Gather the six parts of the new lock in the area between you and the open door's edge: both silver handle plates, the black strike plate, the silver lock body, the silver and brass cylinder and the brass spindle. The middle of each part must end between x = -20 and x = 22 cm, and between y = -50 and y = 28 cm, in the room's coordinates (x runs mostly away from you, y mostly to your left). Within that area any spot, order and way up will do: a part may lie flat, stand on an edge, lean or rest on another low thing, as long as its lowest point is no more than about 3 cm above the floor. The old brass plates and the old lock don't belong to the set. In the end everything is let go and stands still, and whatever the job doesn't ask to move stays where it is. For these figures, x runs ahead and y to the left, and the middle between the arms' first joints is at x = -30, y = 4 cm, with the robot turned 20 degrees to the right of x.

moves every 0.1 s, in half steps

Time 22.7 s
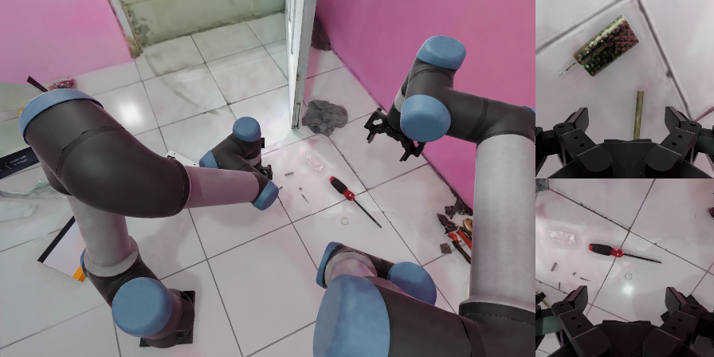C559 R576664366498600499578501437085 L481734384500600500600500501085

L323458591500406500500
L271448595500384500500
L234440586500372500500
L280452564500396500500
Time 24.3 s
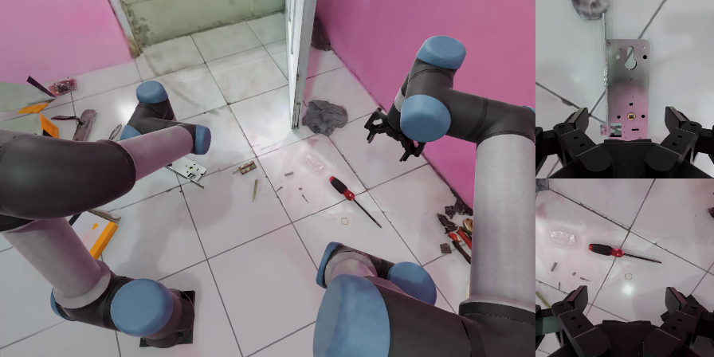C559 R576664366498600499578501437085 L420720402500600500550500586085

hold
hold
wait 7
L502534502
L504600502
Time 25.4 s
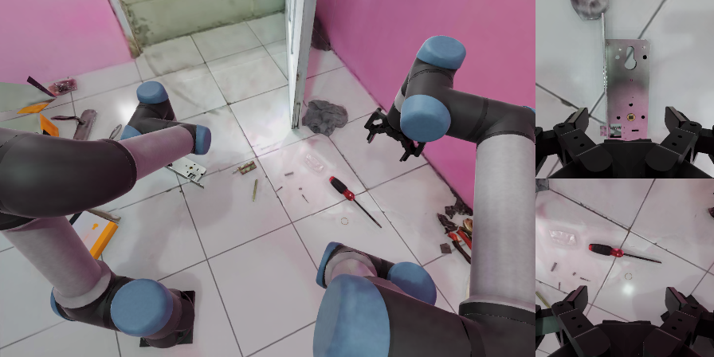C559 R576664366498600499578501437085 L420722402500600500550500586085

L504634500
L502618498
L502586496
L500550496
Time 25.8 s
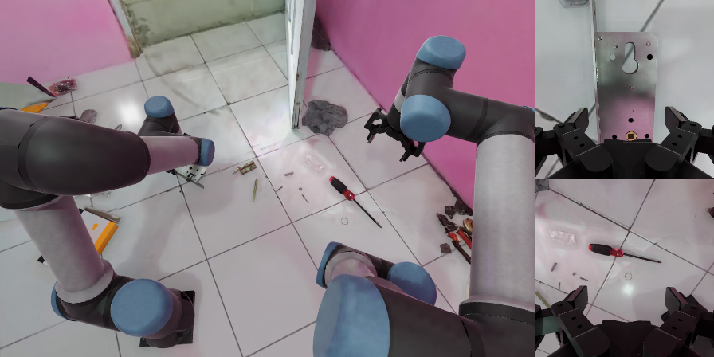C559 R576664366498600499578501437085 L420735402500600500551500586085

L500526496
L500512498
L500506498
hold
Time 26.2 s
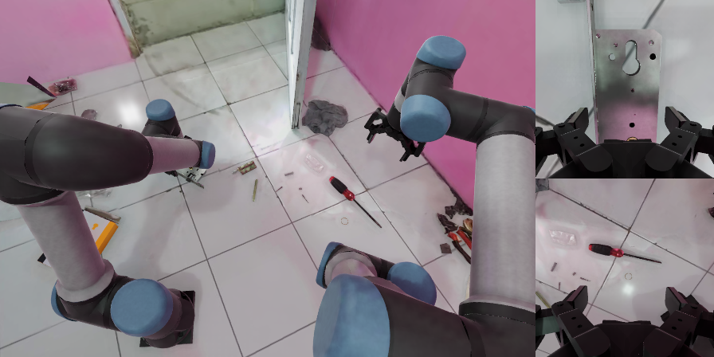C559 R576664366498600499578501437085 L420737402500600500551500586085

hold
hold
hold
hold
L500498500500500500460
